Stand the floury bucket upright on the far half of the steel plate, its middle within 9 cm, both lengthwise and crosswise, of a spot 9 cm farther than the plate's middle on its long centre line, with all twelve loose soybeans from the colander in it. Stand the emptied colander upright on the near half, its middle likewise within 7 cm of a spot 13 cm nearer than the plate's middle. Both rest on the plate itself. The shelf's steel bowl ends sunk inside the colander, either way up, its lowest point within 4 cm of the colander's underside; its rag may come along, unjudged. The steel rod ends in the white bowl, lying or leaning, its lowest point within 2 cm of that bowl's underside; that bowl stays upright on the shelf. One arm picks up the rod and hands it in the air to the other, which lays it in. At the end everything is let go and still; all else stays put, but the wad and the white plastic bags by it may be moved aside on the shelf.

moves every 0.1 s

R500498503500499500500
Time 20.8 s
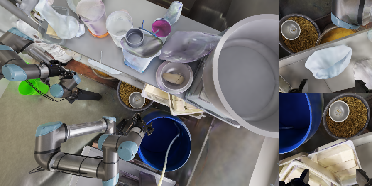C586 R511695225532589533429499571087 L384695310532589534430498572087

R499492510499496498500
R498482523498491496500
R496470538497485493500
R492458555496479490500
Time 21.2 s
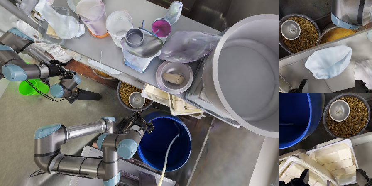C586 R511692229532588534425502566087 L384695310532589534430498572087

R487447572496474487500
R478438588496469485500
R468431603497466483500
R472445583498473486500
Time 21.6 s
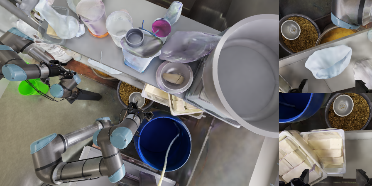C586 R507678249533586539412513546087 L384695310532589534430498572087

R461441591500471485500
R448438598502470484500
R456450579502476488500
R441445588503473487500
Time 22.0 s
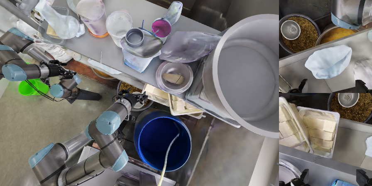C586 R497665270533582547406524525087 L384695310532589534430498572087

R428442592504472486500
R440453573504477489500
R427450577505476488500
R418450575506475489500
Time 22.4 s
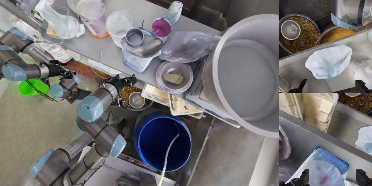C586 R481653289530577556406533506087 L384695310532589534430498572087

R409449574507475489500
R426460557506480492500
R428463549506482493500
R437469539505485494500
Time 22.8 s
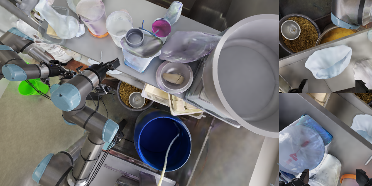C586 R462642305525572565409540491087 L384695310532589534430498572087

R449476530505489495500
R464483521503492497500
R478490513502495498500
R488494507
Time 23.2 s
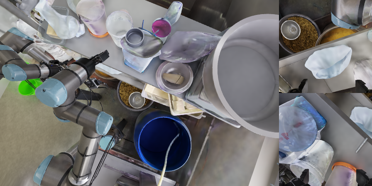C586 R453638310522569569411543485087 L384695310532589534430498572087

R495497504
R498498502
hold
hold
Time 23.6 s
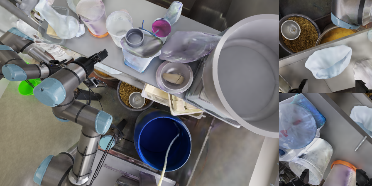C586 R452637311521569569411544484087 L384695310532589534430498572087

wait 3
R501498508502501503500
R502494529505504511500
R505489557510506521500
R509484584514509531500
R512483600516509538500
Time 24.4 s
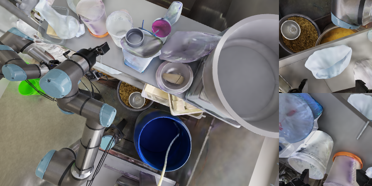C586 R453635323515566573406531491087 L384695310532589534430498572087

R514484600515509539500
R513489583512507533500
R509493557508505523500
R506496535505503514500
